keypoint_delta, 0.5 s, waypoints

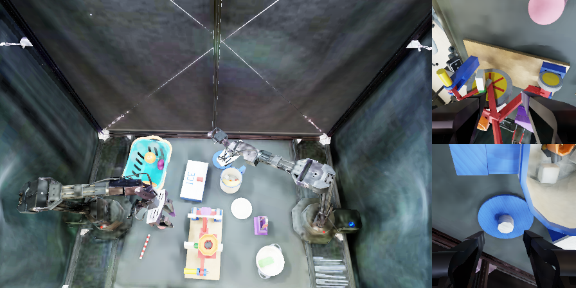R 77 1166 506, -17 96 23, -77 1 -64, 48. L -155 1075 192, 45 81 -39, 8 40 91, 42. Camera 1247, 2 90 44, 100 -2 0

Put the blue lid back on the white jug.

R498485498499499508492498502 L500512464492503486492489482
